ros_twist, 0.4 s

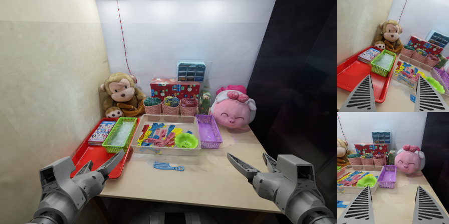R 216 -256 205, 94 1 -35, 1 -100 0, 119. L 209 256 196, 93 0 -37, 13 -93 33, 119. Base. Camera -116 24 608, 84 1 -54, 1 -100 0

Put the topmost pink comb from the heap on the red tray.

right_twist: {linear: {x: 0.000, y: 0.000, z: 0.000}, angular: {x: 0.00, y: 0.00, z: 0.00}}
right_gripper: {position: 0.119}
left_twist: {linear: {x: 0.000, y: 0.000, z: 0.000}, angular: {x: 0.00, y: 0.00, z: 0.00}}
left_gripper: {position: 0.119}
cmd_vel: {linear: {x: 0.044, y: -0.022}, angular: {z: 0.005}}
